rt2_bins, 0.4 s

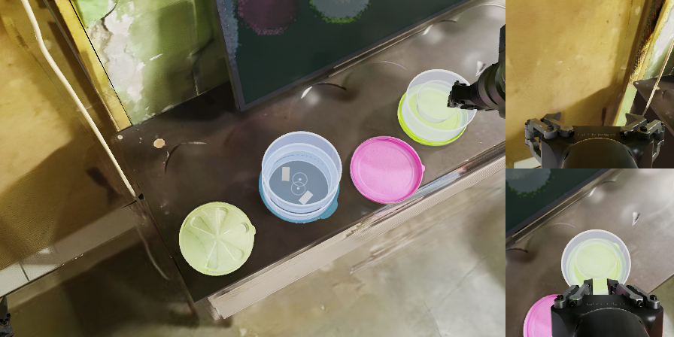R 413 -550 123, 32 -13 -94, -54 -84 -7, 22. L 419 346 228, 78 -21 -58, -26 -97 0, 102. Camera 108 32 1093, 34 -17 -92, -44 -90 0

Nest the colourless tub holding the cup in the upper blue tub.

0 127 105 123 129 128 116 202 128 128 128 128 128 128 0
